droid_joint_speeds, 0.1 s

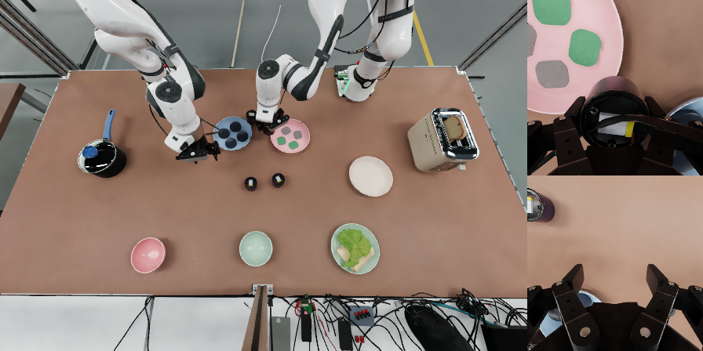R joints 18 8 15 -131 -8 146 30, 474 -226 158, 14 2 -99, 16 -99 0, 79. L joints -92 23 31 -122 -19 139 -78, 282 39 94, -2 1 -100, 51 -86 -2, 61. Camera 822 24 940, -33 -1 -94, 0 100 -1

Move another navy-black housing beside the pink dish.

[0.00, 0.00, 0.00, 0.00, 0.00, 0.00, 0.00, 0.09, -0.12, -0.16, -0.26, -0.37, 0.17, 0.30, -0.48, 0.60]
